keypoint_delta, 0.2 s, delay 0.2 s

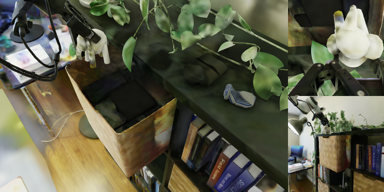R -142 344 523, 56 81 15, -40 10 91, 55. Camera 778, 0 76 65, 100 0 0

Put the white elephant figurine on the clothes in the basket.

R539520452485501555510493479
